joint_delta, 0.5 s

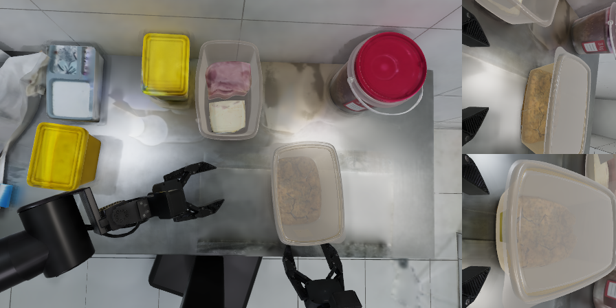R joints 42 -58 32 -123 -30 2 -27, 192 -178 39, 66 29 -70, 41 -91 0, 89. L joints 28 57 -25 -125 19 12 -8, 259 99 81, 46 -66 -60, -83 -56 -2, 79. Camera 292 103 699, 8 -2 -100, 34 -94 4

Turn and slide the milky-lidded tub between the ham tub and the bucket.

R411567511514483585509501 L788457619648507185641511
